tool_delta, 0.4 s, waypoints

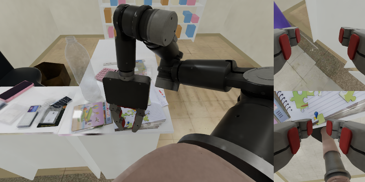R -35 505 291, -2 100 -6, 97 0 -24, 41. L -715 757 87, -50 68 54, 74 2 67, 105. Base. Head -44 45. Camera 532, 0 70 71, 100 0 0

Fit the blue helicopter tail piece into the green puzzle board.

R497503499499502484505 L500500500500500500501 B500500500 E501500
